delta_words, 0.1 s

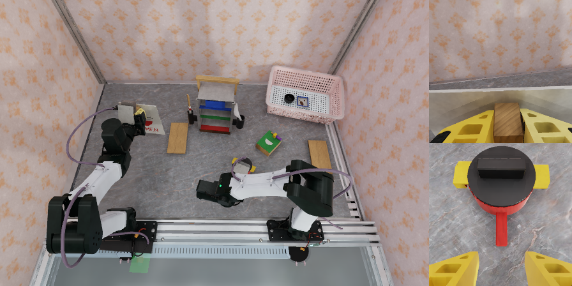R 90 875 337, 26 76 60, 91 1 -41, 37. L -283 709 551, 13 15 98, 99 0 -13, 18. Camera 939, 1 86 50, 100 -1 0

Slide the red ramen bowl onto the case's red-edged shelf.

R down 3 near 1 tipnear 1 tipright 1 close 1 L right 0 tipaway 0 close 18
